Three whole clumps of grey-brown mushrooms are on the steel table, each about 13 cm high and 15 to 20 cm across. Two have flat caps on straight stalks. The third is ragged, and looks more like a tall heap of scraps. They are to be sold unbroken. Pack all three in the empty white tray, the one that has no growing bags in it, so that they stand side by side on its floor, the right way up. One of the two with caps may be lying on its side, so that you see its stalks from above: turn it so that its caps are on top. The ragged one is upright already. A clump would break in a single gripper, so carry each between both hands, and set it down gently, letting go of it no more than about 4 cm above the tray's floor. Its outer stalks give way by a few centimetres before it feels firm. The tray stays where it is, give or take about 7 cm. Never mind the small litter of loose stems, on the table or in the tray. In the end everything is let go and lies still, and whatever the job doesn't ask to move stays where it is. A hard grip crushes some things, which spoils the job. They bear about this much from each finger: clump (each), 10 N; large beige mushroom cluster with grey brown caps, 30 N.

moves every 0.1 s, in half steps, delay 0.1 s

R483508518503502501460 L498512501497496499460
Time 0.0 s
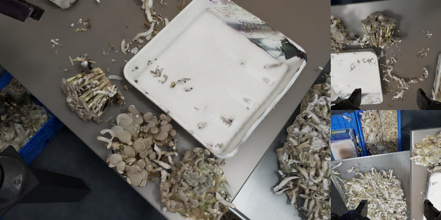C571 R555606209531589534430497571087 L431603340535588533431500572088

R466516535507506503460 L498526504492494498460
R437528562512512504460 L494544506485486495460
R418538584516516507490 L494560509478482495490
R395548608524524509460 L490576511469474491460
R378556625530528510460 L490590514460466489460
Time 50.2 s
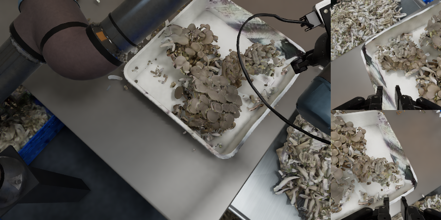C571 R578639329509592538589475538021 L555639384531593478409522464022

done
